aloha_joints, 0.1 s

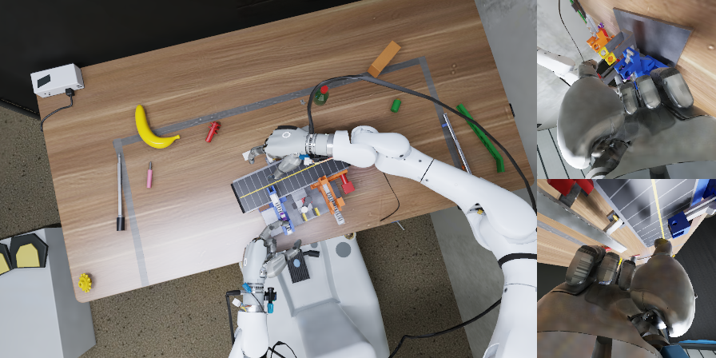R joints 6 -41 -85 -80 5 20 13, 539 70 135, -25 45 -86, -86 -50 -1, 53, tips -68 -134 231, -66 -198 231, -28 -145 132, -7 -147 129, 13 -153 122. L joints 102 35 9 -138 5 9 9, 345 47 158, 18 -89 -41, 90 31 -29, 46, tips -71 140 219, -72 197 221, -33 152 123, -12 154 120, 8 159 113. Camera 404 98 1133, 10 -3 -99, -28 -96 0
[1.776, 0.602, 0.164, -2.417, 0.086, 0.153, 0.164, 0.48, -0.071, 0.140, 0.219, -0.072, 0.197, 0.221, -0.033, 0.152, 0.123, -0.012, 0.154, 0.120, 0.008, 0.159, 0.113, 0.106, -0.714, -1.485, -1.403, 0.090, 0.342, 0.225, 0.56, -0.068, -0.134, 0.231, -0.066, -0.198, 0.231, -0.028, -0.145, 0.132, -0.007, -0.147, 0.129, 0.013, -0.153, 0.122]

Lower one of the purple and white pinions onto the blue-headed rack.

[1.775, 0.601, 0.164, -2.414, 0.086, 0.149, 0.166, 0.50, -0.071, 0.141, 0.219, -0.071, 0.197, 0.221, -0.033, 0.152, 0.123, -0.012, 0.154, 0.120, 0.008, 0.159, 0.113, 0.100, -0.700, -1.492, -1.377, 0.084, 0.359, 0.226, 0.58, -0.068, -0.134, 0.231, -0.066, -0.198, 0.231, -0.028, -0.145, 0.132, -0.007, -0.147, 0.129, 0.013, -0.153, 0.122]
